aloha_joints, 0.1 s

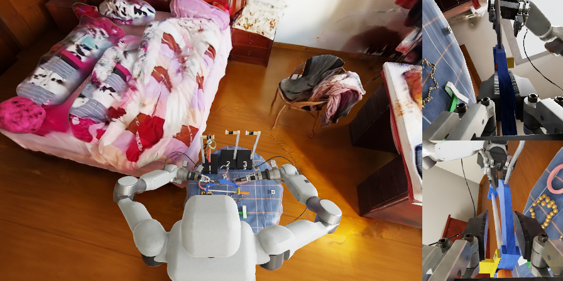R joints -14 32 -47 71 78 -35 -77, 405 -140 202, -14 97 -20, 46 -11 -88, 29. L joints -1 -53 80 -67 -108 28 68, 398 -27 180, -23 -97 -4, -28 2 96, 10. Camera -100 -13 1442, 53 2 -84, 2 -100 -1
[-0.026, -0.922, 1.391, -1.176, -1.886, 0.489, 1.178, 0.10, -0.244, 0.554, -0.812, 1.236, 1.368, -0.616, -1.340, 0.29]

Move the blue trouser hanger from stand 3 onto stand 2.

[-0.026, -0.922, 1.391, -1.176, -1.886, 0.489, 1.178, 0.00, -0.147, 0.483, -0.873, 1.355, 1.332, -0.550, -1.279, 0.00]
